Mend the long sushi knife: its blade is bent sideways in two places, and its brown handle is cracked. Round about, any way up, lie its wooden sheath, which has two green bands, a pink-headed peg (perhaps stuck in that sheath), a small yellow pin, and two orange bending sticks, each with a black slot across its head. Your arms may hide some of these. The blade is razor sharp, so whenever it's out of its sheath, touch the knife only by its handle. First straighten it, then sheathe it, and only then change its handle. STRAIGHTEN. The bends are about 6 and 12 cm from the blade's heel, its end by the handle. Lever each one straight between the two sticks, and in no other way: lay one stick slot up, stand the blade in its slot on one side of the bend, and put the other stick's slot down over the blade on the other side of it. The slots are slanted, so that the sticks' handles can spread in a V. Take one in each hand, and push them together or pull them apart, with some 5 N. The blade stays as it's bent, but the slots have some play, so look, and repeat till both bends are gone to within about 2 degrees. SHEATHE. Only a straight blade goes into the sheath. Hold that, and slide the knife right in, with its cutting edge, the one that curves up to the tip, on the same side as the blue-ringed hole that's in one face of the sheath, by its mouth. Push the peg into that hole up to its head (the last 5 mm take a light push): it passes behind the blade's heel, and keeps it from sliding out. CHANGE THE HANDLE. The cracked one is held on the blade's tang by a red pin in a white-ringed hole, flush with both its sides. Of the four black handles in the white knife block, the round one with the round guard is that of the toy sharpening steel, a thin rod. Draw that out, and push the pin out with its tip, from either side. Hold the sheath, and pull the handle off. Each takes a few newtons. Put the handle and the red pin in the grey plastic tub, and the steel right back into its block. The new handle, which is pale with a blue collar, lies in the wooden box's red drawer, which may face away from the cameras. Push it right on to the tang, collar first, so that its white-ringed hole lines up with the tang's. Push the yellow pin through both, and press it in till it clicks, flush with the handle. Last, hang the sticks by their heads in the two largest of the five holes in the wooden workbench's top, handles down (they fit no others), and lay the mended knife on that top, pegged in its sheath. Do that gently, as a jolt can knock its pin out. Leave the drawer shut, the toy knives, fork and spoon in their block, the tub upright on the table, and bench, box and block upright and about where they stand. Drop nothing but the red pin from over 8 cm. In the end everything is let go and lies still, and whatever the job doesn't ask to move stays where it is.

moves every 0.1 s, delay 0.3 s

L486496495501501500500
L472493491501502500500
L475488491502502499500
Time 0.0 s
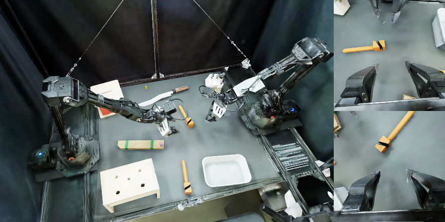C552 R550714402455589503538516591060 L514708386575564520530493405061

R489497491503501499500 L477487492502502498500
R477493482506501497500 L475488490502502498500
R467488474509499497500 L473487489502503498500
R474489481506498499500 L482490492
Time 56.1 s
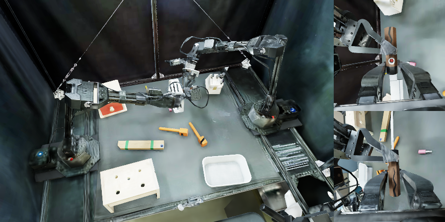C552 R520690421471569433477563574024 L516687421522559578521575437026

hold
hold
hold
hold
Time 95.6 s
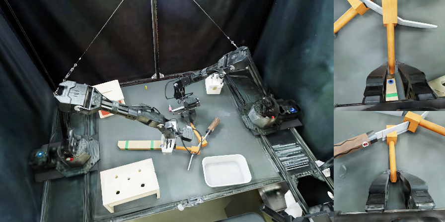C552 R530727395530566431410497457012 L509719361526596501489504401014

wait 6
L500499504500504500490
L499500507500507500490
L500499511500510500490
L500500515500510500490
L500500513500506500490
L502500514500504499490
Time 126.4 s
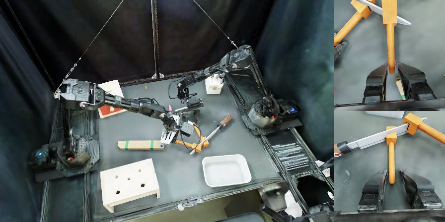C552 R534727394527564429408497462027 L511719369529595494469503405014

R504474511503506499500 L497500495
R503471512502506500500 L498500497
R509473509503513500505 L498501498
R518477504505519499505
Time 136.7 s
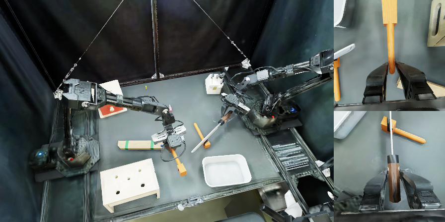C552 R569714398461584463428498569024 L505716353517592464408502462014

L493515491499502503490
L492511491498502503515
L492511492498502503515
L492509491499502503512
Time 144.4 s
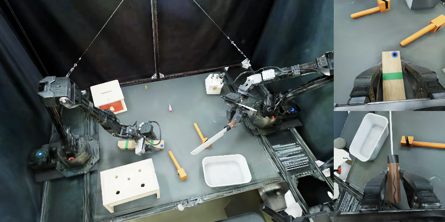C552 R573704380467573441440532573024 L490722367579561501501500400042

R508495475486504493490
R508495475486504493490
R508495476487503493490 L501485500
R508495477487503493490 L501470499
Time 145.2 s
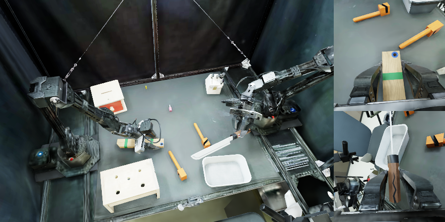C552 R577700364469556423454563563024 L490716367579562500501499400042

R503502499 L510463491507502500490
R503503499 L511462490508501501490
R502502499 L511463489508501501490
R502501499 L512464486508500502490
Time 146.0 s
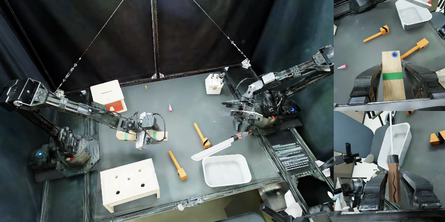C552 R578700362470554421456566562024 L495693362577563509499515401042

L513474479511496507490
L513480475513494508490
L514483474515491509490
L514487469517489509490
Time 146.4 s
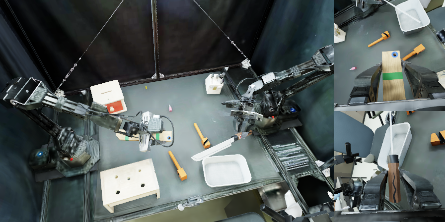C552 R578700362470554421456565562024 L499682355572567519501527404042

L513491468518489508490
L512497470518488507490
L511499471518487505490
L510503472518486503490
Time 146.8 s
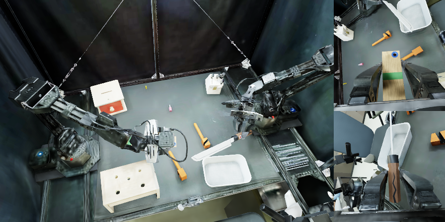C552 R578700362470554421456565561024 L504678345561569538507543410042

L509505471518486502490
L506502482512491501490
L508503487510492499490
L511504489510492498490
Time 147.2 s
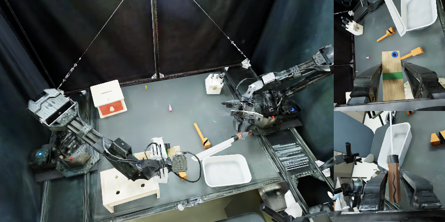C552 R578700362470554421456565561024 L507680334548564560516562423042

L511505490510492498490
L508502491507495498490
L509499497504498498490
L509498502502499498490
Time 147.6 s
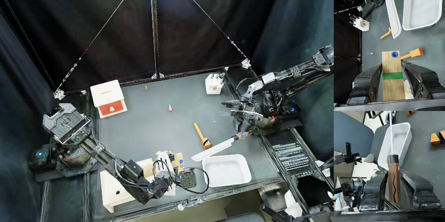C552 R578700362470554421456565561024 L510684329540556573521571433042

L510498505
L510497505
L510497507
L510497508
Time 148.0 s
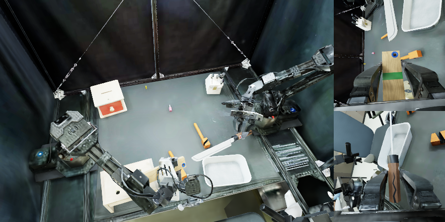C552 R578700362470554421456565561024 L512686327538553576523574437042

L509497508
L508495507
L506495506
L505494505
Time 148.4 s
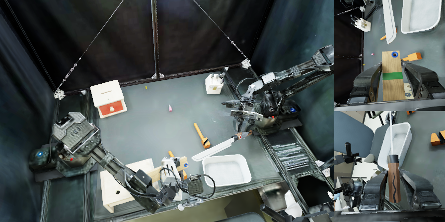C552 R578700362470554421456565561024 L514687328538553576523574436042

L504494505
L503494506
L502495505
L502496503
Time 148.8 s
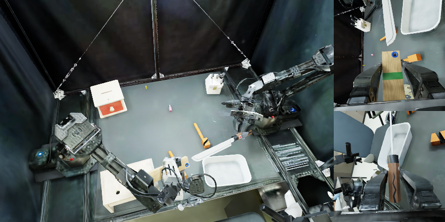C552 R578700362470554421456565561024 L516687328538553576523574437042

L500497500
L500498500
hold
hold
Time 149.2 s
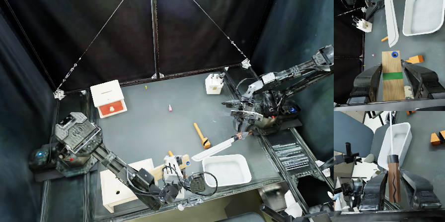C552 R578700362470554421456565561024 L516686329539552576524574437042

L500498500
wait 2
L502501500500499499490
L504503500
L505503501
L505507501501499499490
L507509501
L506509500501498499490
L503507500
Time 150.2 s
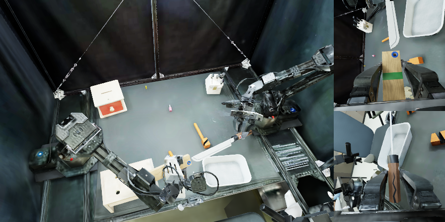C552 R578700362470554421456565561024 L517686329539551576525574437042

L501506501
L501505501
L501505501
L501504501
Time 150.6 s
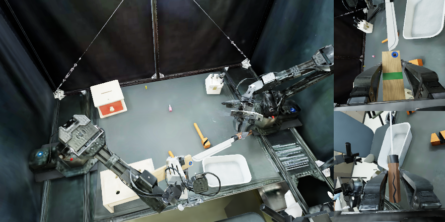C552 R578700362470554421456565561024 L519687329539550577527574438042

L500504501
hold
hold
hold
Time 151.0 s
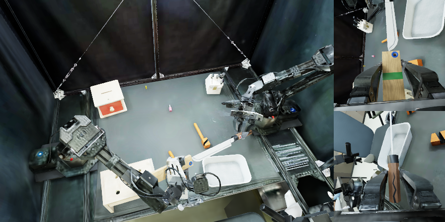C552 R578700362470554421456565561024 L519687329538550577527574439042

hold
L501502500
L502503500
L502503500
L502500501
L504500502
L507500503
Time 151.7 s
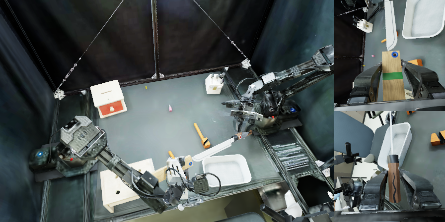C552 R578700362470554421456565561024 L519688330538550578527574439042

L506501503
L506501504
L507501504
L506501503
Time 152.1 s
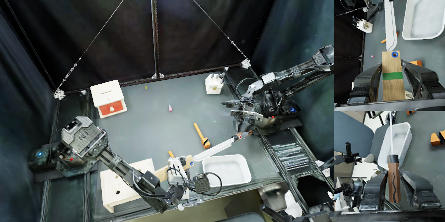C552 R578700362470554421456565561024 L520689330538550578528574439042

L507501503
L508501504
L507500503
L507500504
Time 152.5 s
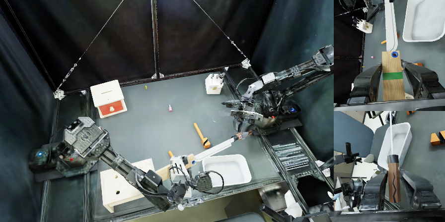C552 R578700362470554421456565561024 L522689331538550578528574439042

L507501502
L506500502
L507502502
L508501503
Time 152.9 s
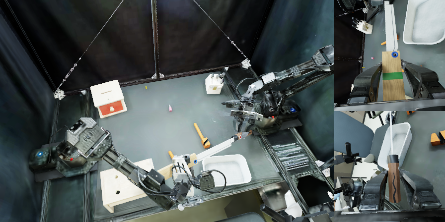C552 R578700362470554421456565561024 L524689332538550578528574439042

L507501503
L504499502
L502499501
hold
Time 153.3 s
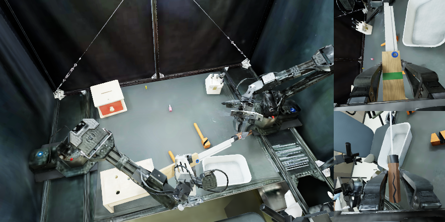C552 R578700362470554421456565561024 L526690333538550578528574439042

hold
hold
hold
hold
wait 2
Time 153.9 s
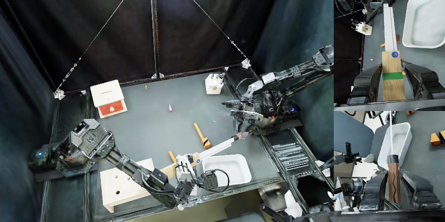C552 R578700362470554421456565561024 L527690333538550578527574439042

R496499498 L504499502
R493499496 L507499504
R489498494 L509501506
R486496494499500500490 L510501506
R484496494 L511501506
R484497494 L512501506
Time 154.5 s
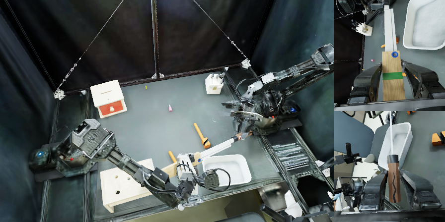C552 R578700361471554421456566561024 L528690334538550578527574439042

R484496493 L512502506
R484496493 L512502506
R483496493 L512502506
R483496492 L512502506
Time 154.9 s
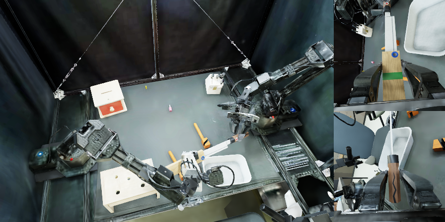C552 R573699359471553420457567560024 L532690336538550578527574439042

R483495492 L513501507
R484496493 L512501507
R484496494 L512501508
R484496494 L512501507
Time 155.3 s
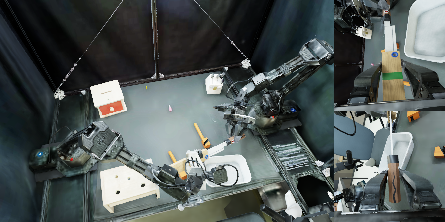C552 R569699356472553420457567560024 L537691338538550578527575439042

R484495494 L512500508
R485496494 L511500507
R489496496 L508499505
R490496496 L507499504
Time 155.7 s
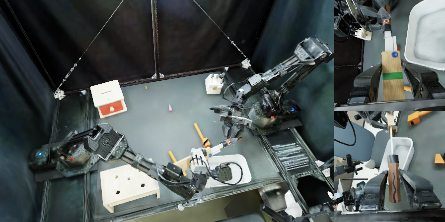C552 R564698354472554420457567560024 L541692340538550578526575439042

R491497497 L506498505
R492496497 L506498504
R492497497 L506498504
R492496497 L506499504
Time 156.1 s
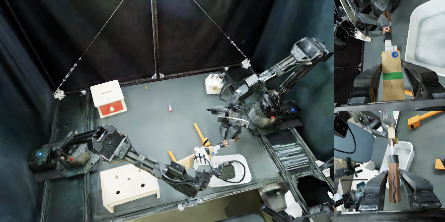C552 R561698352472554420457567561024 L543692342538550578527574439042

R491496497 L506498505
R491496497 L506498504
R493496498 L504497504
R496496499 L502497503
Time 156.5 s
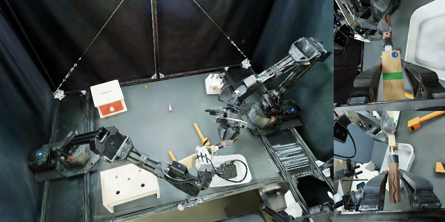C552 R559698351472554420457567560024 L545693343538550578527574439042

R497496500 L501498502
R497497500 L501497502
R497497499 L501497502
R497497500 L501497502
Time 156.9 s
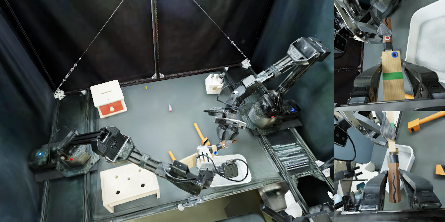C552 R558698351472554421457567561024 L546693343538550578527574439042

R498497500 L500499502
R498497500
R499497500
hold
R499498500
R499498500
R499498500
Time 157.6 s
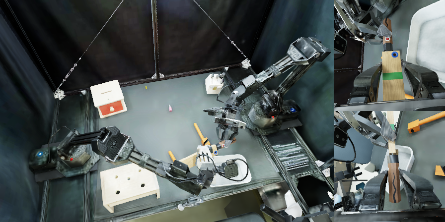C552 R558697351471554421456566561024 L546693344538550578527575439042

hold
R499499500500500500519
R499499500500500500519
R499500500500500500514
R502504501 L499499497
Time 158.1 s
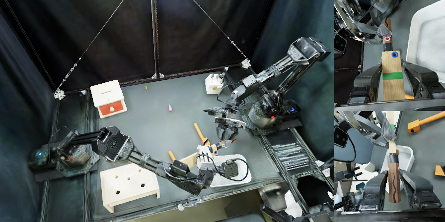C552 R557697351471554421456566561026 L546693344538550578527574439042

R503504500 L499498496
R503503500 L500498495
R502503500 L500498495
R502502501 L500498496
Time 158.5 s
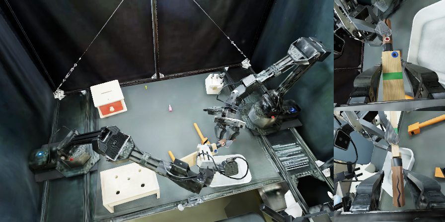C552 R557696351470553421456566561041 L546693345537550578527574439042

R502503501 L500498497
R502502500 L500498496
R502502500 L500499497
R502502500 L500498498
R501502500 L500498500
R500491512
R501480523
R498476528
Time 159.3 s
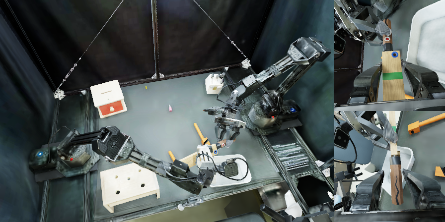C552 R557697351471553421456566561041 L546693344538550578527574439042

R489479529506495501500
R482482528512490502500
R477488528516486502500
R475493528518486502500
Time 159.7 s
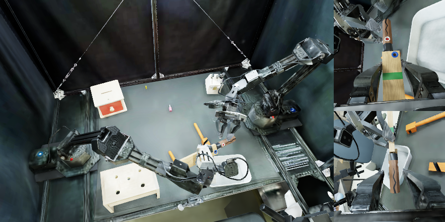C552 R558693356472554421457567561041 L546693344538550578527574439042

R474496527518485501500 L502502502496499496490
R474497527518485501500 L504504505493497493490
R473498528518486501500 L505506507491496491490
R473499528518486502500 L505507511491495492490
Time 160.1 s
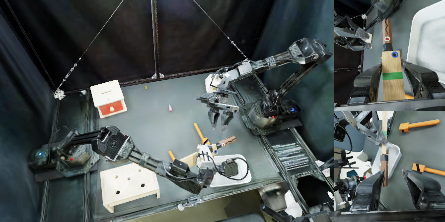C552 R552690367485569429445554563041 L546692344538550578528574438042

R473500528517486502500 L505508514491495492490
R474501527517486502500 L505508515491494492490
R473502527518486502500 L505508514490495492490
R474502526518485502500 L505507513490495491490
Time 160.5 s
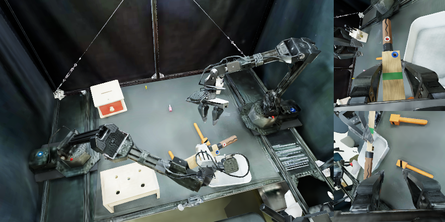C552 R544691377498583444433541562041 L548693344541554573537564432042

R473503525518484503493 L505508512490495491490
R474504524517484503493 L505508513491495492490
R473505525517485503489 L503507510494497495490
R474506524518485503493 L501505508497498498490
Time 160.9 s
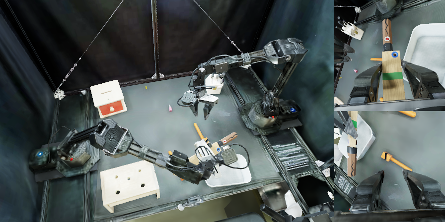C552 R536693387507593463423529557040 L550694347544557569548550428042

R473507525518485503500 L500504507
R473507524518484503500 L499504505
R473508525517484503500 L499504505
R473509525517484503500 L499504505
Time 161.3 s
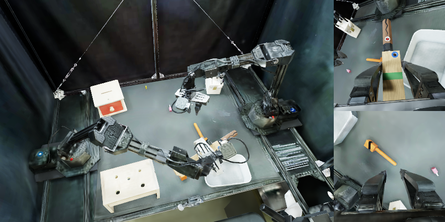C552 R528698397512598485413518546029 L551695349546559566553542426042

R472511525518485503500 L500503505
R471511525518485504500 L499502504
R471512524518484504500 L500502502
R471513524517484503500
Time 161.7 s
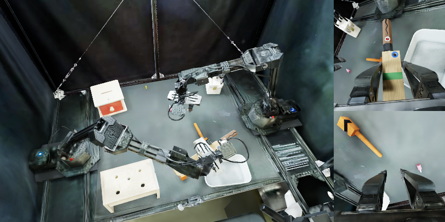C552 R521703406513599509405510530029 L551695350546559567553542426042

R472513523516485503500
R475510520515487504500
R478506516512489504500
R481504512509491504500
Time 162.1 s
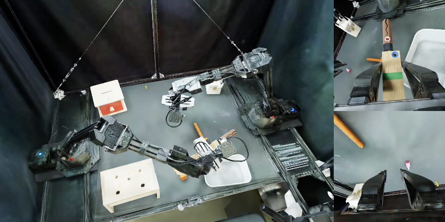C552 R514710414511595529401506515029 L551696350545559567553542427042

R483502510507493504500
R485500508506494504500
R487498505505495503500
R489497504504495503500
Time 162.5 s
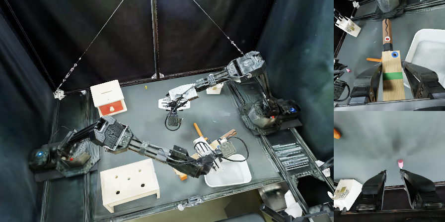C552 R508716421505589545400505502029 L551696350545559567553542427042

R489495503504496503500
R488495503503496504500
R490497502503496503500
R489496502503497504500
